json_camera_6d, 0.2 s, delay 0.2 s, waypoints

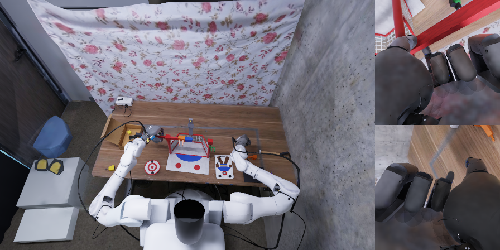R 417 158 1477, 64 41 65, -12 89 -44, 30, tips -40 -141 236, -39 -179 235, -13 -139 139, 5 -144 129, 24 -149 124. L -170 83 1389, 28 42 86, -5 -89 45, 9, tips -50 159 220, -51 177 222, -25 148 130, -6 152 122, 13 163 111. Camera 1426, -1 -57 -82
{"right": {"position": [0.417, 0.158, 1.477], "rotation": [0.759, -0.203, -0.619, -0.118, 0.891, -0.437], "gripper": 0.030, "thumb": [-0.040, -0.141, 0.236], "index": [-0.039, -0.179, 0.235], "middle": [-0.013, -0.139, 0.139], "ring": [0.005, -0.144, 0.129], "little": [0.024, -0.149, 0.124]}, "left": {"position": [-0.170, 0.083, 1.389], "rotation": [-0.959, 0.174, 0.225, -0.055, -0.889, 0.455], "gripper": 0.009, "thumb": [-0.050, 0.159, 0.220], "index": [-0.051, 0.177, 0.222], "middle": [-0.025, 0.148, 0.130], "ring": [-0.006, 0.152, 0.122], "little": [0.013, 0.163, 0.111]}}

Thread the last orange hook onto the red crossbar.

{"right": {"position": [0.456, 0.209, 1.496], "rotation": [0.690, -0.308, -0.655, -0.132, 0.837, -0.532], "gripper": 0.033, "thumb": [-0.040, -0.142, 0.235], "index": [-0.039, -0.179, 0.235], "middle": [-0.013, -0.139, 0.139], "ring": [0.005, -0.144, 0.129], "little": [0.024, -0.149, 0.124]}, "left": {"position": [-0.170, 0.083, 1.389], "rotation": [-0.958, 0.177, 0.224, -0.061, -0.894, 0.444], "gripper": 0.000, "thumb": [-0.050, 0.158, 0.220], "index": [-0.051, 0.176, 0.222], "middle": [-0.025, 0.148, 0.130], "ring": [-0.006, 0.152, 0.122], "little": [0.013, 0.163, 0.111]}}
